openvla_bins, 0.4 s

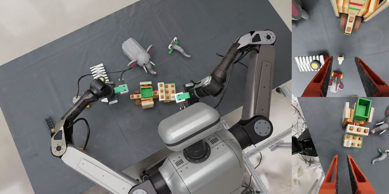R 189 6 1074, -33 20 92, -23 -97 13, 21. L -161 -12 1163, 16 11 98, 27 95 -15, 52. Camera 1281, 0 -21 -98

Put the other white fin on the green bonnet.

128 128 128 128 128 128 54 112 131 136 126 127 119 132
